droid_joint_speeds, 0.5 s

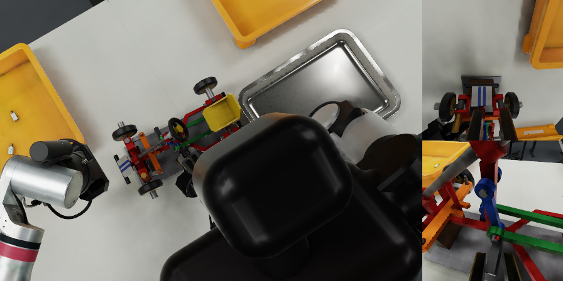R joints -48 -19 94 -94 38 86 15, 271 18 71, 85 15 -50, 18 -98 0, 20. L joints -44 63 -31 -112 67 78 -47, 341 200 165, 9 -24 -97, 100 0 9, 18. Camera 89 63 1285, 15 -9 -98, -53 -85 0

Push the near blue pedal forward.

[0.06, -0.01, 0.07, -0.19, 0.06, 0.18, -0.07, 0.61, 0.00, 0.00, 0.00, 0.00, 0.00, 0.00, 0.00, 0.62]
